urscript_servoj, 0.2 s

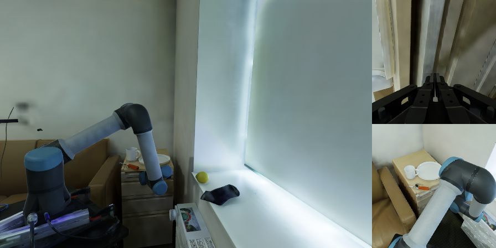R joints -200 -26 103 -172 -27 6, 667 130 149, 34 82 -45, -18 -42 -89, 2. Camera -204 -851 713, 78 61 -13, 61 -79 1
servoj([-3.4958, -0.4624, 1.7987, -2.9942, -0.4763, 0.0985])
rq_move(250)

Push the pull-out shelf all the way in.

servoj([-3.5201, -0.3996, 1.8222, -3.1772, -0.4434, 0.2003])
rq_move(178)
